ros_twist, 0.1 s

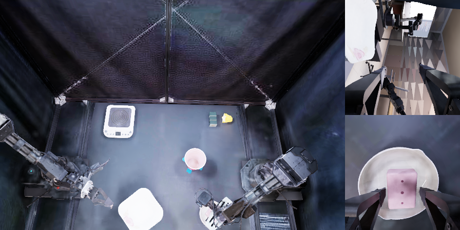R -162 -225 29, 5 7 -100, 75 -67 -1, 53. L -138 210 232, -43 -89 -16, 1 -18 98, 50. Camera -236 5 1243, 43 -3 -90, 1 -100 3

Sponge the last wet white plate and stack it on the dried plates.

right_twist: {linear: {x: -0.001, y: 0.002, z: 0.003}, angular: {x: 0.00, y: 0.00, z: 0.00}}
right_gripper: {position: 0.054}
left_twist: {linear: {x: -0.003, y: -0.001, z: -0.003}, angular: {x: 0.00, y: 0.00, z: 0.00}}
left_gripper: {position: 0.050}
